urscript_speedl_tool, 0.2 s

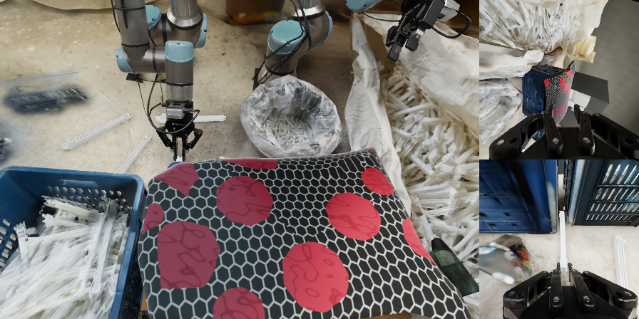R -135 788 517, -3 83 -56, -100 0 5, 18. L 379 419 569, -38 36 -85, 17 -88 -45, 49. Camera 842, 5 84 54, 100 -6 0

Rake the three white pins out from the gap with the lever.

speedl(in_tool([0.125, -0.002, 0.110, 0.00, 0.04, 0.00]), a=5) # right
rq_move(255) # right
speedl(in_tool([0.000, 0.000, 0.000, 0.00, 0.00, 0.00]), a=5) # left
rq_move(114) # left
